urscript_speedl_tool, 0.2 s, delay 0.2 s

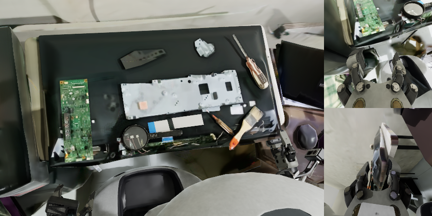R 551 880 97, -20 3 98, 6 100 -2, 51. L -80 856 -73, 16 52 84, 98 1 -19, 78. Camera 911, 18 97 19, 98 -18 0

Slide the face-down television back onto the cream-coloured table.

speedl(in_tool([-0.012, 0.025, -0.016, 0.00, 0.00, 0.00]), a=5) # right
rq_move(232) # right
speedl(in_tool([0.000, 0.000, 0.000, 0.00, 0.00, 0.00]), a=5) # left
rq_move(90) # left
